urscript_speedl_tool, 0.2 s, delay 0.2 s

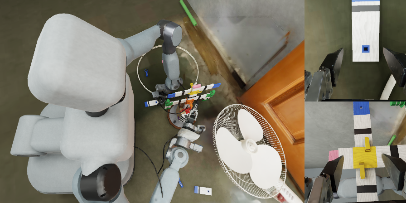R 230 843 337, 36 -1 93, 0 100 1, 57. L 36 1262 515, -33 94 -8, -21 1 98, 57. Camera 1290, 0 93 38, 100 0 0

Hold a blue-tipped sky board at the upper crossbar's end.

speedl(in_tool([0.000, 0.000, 0.000, 0.00, 0.00, 0.00]), a=5) # right
rq_move(108) # right
speedl(in_tool([-0.008, 0.004, 0.027, 0.00, 0.00, 0.00]), a=5) # left
rq_move(108) # left
